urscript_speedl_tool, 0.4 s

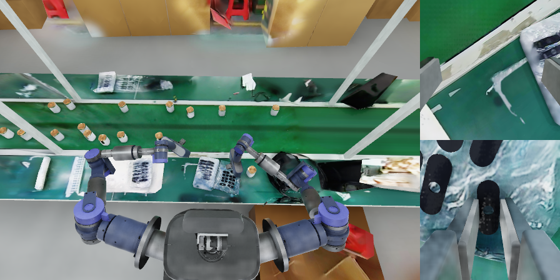R 161 1380 531, 0 100 0, -19 0 98, 15. L -151 1217 602, 24 91 34, 81 0 -58, 72. Camera 1404, 0 88 48, 100 -1 0

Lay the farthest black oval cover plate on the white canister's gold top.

speedl(in_tool([-0.002, 0.000, -0.020, 0.00, 0.00, 0.00]), a=5) # right
rq_move(221) # right
speedl(in_tool([0.000, 0.000, 0.000, 0.00, 0.00, 0.00]), a=5) # left
rq_move(52) # left
